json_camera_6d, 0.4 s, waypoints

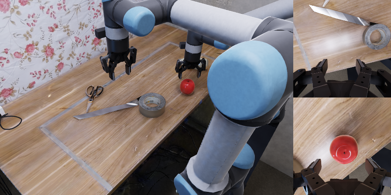R 213 -104 1209, -1 76 65, 99 -9 12, 85. L -98 -90 895, -1 76 65, 82 -37 44, 56. Camera 824, 1 -75 -66
{"right": {"position": [0.213, -0.104, 1.209], "rotation": [-0.147, -0.649, 0.747, 0.989, -0.088, 0.118], "gripper": 0.085}, "left": {"position": [-0.098, -0.090, 0.895], "rotation": [-0.574, -0.540, 0.615, 0.819, -0.369, 0.439], "gripper": 0.056}}

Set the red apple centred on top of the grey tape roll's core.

{"right": {"position": [0.214, -0.058, 1.261], "rotation": [-0.147, -0.650, 0.745, 0.989, -0.089, 0.118], "gripper": 0.085}, "left": {"position": [-0.098, -0.090, 0.896], "rotation": [-0.575, -0.540, 0.615, 0.818, -0.370, 0.440], "gripper": 0.056}}
